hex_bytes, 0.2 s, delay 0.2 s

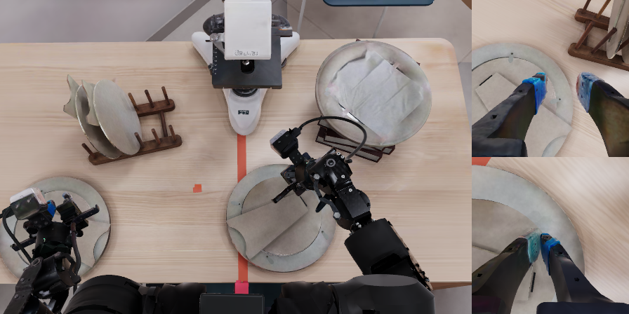R 107 949 303, -25 93 28, 75 1 66, 0. L -347 845 218, -26 58 77, 90 -15 41, 27. Camera 998, -1 94 34, 100 1 0

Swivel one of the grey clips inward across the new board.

7C380A8577FF7FA7FFFFF800800800800800800BA4
